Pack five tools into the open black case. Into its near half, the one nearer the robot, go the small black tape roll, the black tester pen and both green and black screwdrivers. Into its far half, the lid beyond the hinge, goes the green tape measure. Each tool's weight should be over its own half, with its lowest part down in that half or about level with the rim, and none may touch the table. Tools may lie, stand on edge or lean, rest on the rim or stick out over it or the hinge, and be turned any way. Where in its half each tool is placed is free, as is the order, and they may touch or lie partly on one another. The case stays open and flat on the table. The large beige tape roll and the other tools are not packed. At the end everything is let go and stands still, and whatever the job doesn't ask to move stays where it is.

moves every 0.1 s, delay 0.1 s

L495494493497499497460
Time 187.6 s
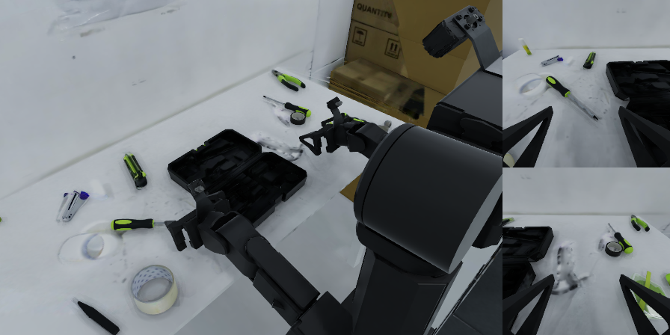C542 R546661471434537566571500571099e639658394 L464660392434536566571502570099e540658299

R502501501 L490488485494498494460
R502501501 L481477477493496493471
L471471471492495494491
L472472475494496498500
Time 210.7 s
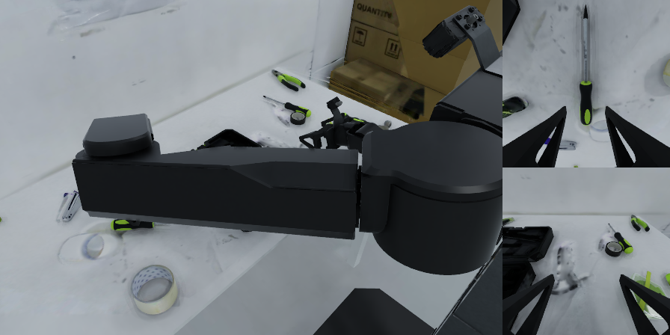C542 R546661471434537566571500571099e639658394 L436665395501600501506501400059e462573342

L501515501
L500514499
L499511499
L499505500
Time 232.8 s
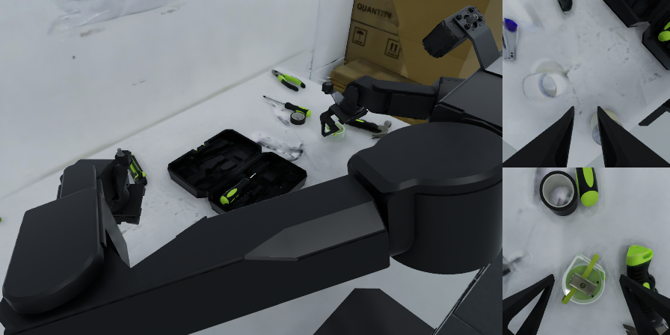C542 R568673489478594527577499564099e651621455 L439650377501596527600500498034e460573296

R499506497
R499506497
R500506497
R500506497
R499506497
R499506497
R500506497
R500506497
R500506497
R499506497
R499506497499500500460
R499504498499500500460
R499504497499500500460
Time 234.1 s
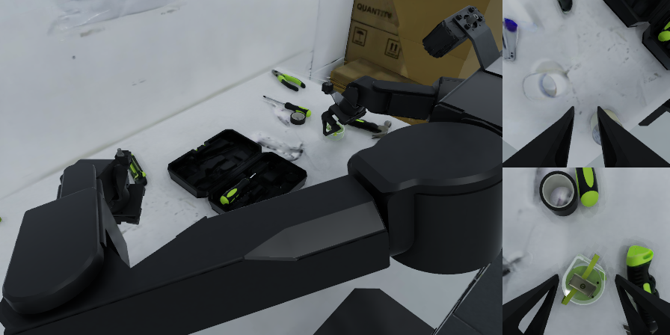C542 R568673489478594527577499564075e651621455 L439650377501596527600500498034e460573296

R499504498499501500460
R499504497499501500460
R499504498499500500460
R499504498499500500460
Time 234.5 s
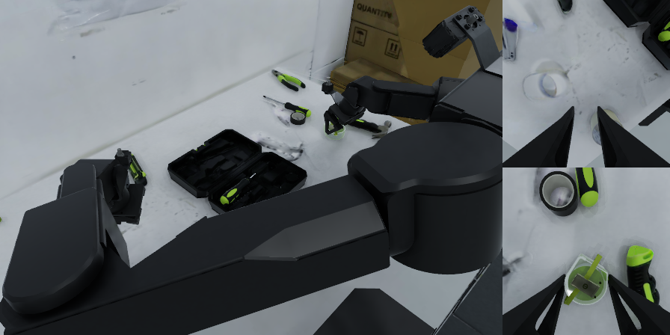C542 R568673489478594527577499563064e651621455 L439650377501596527600500498034e460573296

R499495497
R499486497
R493469497
R485452498
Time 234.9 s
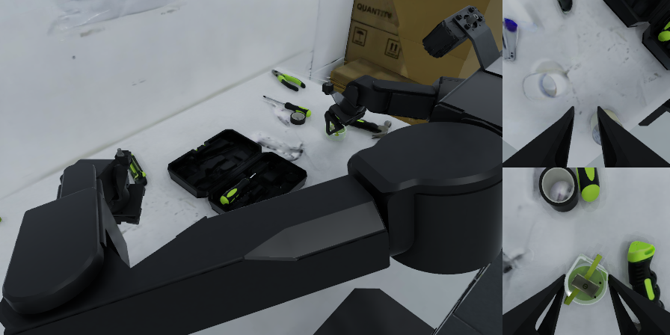C542 R568671487480595524578500563064e651621455 L439650377501596527600500498034e460573296

R486461502504499503490
R493481503504499502490e499490507
Re502495503
R503500501
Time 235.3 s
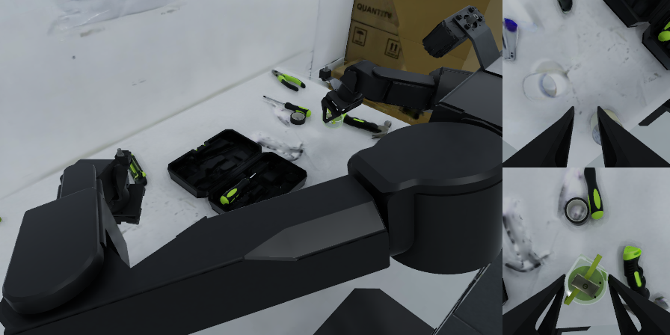C542 R564661487478594526577501563064e648618458 L439650377501596527600500498034e460573296

R500497504
R500497504
R501497503
R501497504
R501497503
R501497503
R501497503
R501497503
R500497503
R500497503
R500497502
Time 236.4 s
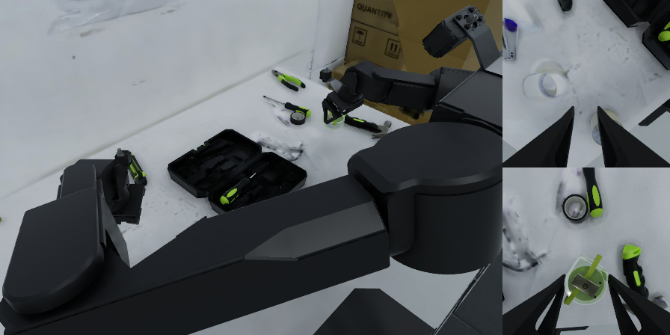C542 R564661487479594526577500563064e649617459 L439650377501596527600500498034e460573296

R500498502
R500498502
R500498501
R500498502
R491494498500496501490
R483490495500493501490
R471488491500490501490
R464491486500488501490e475492513
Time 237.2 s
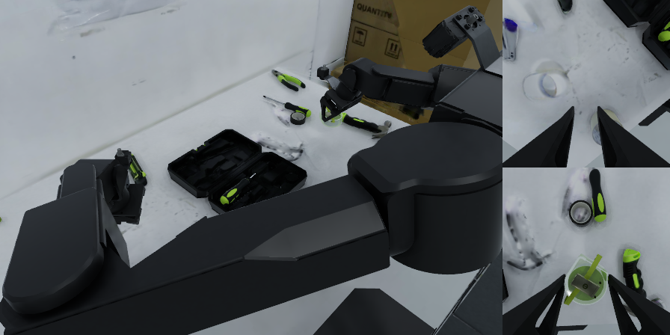C542 R562658487477594525574499568064e647616460 L439650377501596527600500498034e460573296

R463495484500488501490e474492513
R466497485500488500490
R465500486500488500490
R461501484499487500490
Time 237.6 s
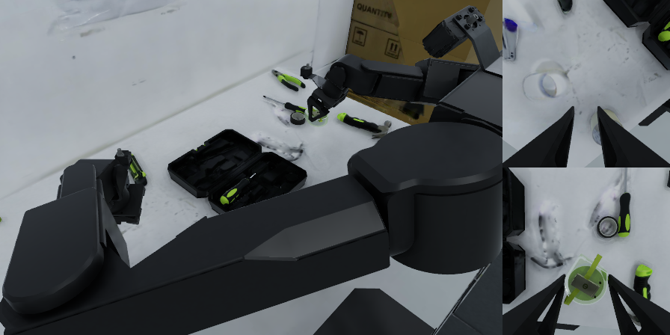C542 R549655481473594522561499579064e638613465 L439650377501596527600500498034e460573296

R461501484499487500490e467494509
R462500486499488500490e467491509
R463500488501488499490
R461501485500488500490
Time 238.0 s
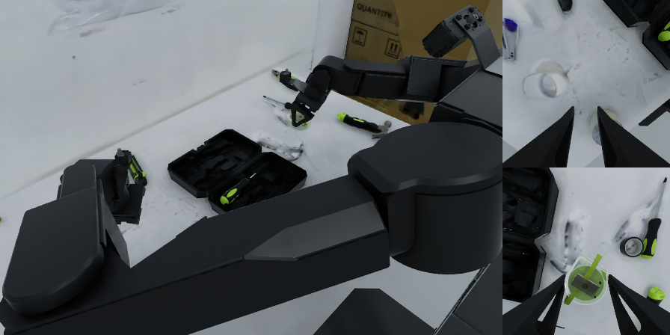C542 R535654476470594516546499589064e627611467 L439650377501596527600500498034e460573296

R461502482499487500490
R462501484499488500490
R462501487500489500490e465489503
R461501485499488500490e463487503
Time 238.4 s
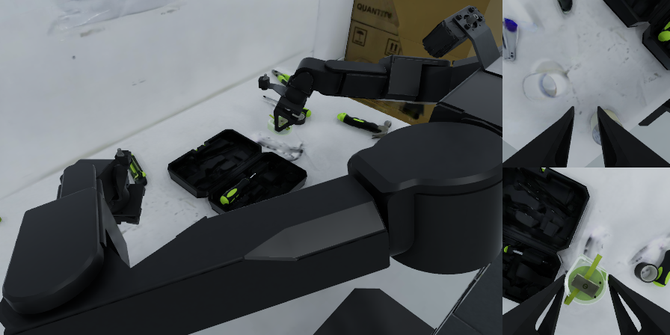C542 R521654469467594510529500596064e615610468 L439650377501596527600500498034e460573296

R463500487501488499490
R462501486500489500490
R462503484499488500490
R462502485499488499490
